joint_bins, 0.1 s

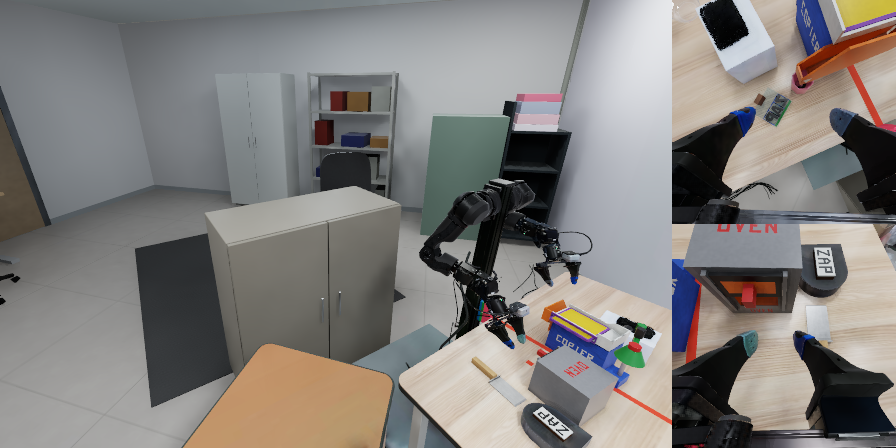R joints -23 20 -11 103 19 -22 -25, 265 -190 98, 75 -10 -65, -13 -99 0, 43. L joints 36 -35 -17 118 -34 -22 43, 217 209 150, 58 -28 -76, -44 -90 -1, 94. Camera 590 -1112 843, -76 52 -39, 56 83 0

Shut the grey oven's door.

130 127 127 128 127 127 127 119 128 128 128 128 128 128 128 255
